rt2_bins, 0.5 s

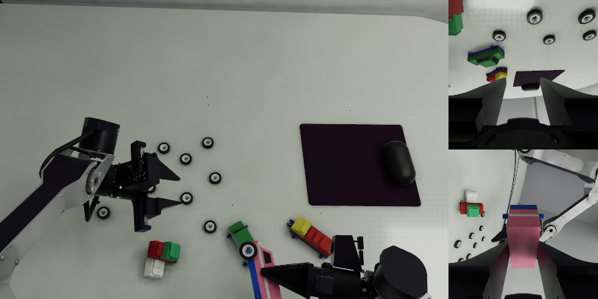R 159 -52 209, 14 99 -10, -24 13 96, 31. L 319 119 129, 18 -70 -69, 98 18 8, 46. Camera 23 16 885, 46 2 -89, 5 -100 1

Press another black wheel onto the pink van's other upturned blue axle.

0 128 128 128 128 128 128 207 140 145 92 130 137 139 121
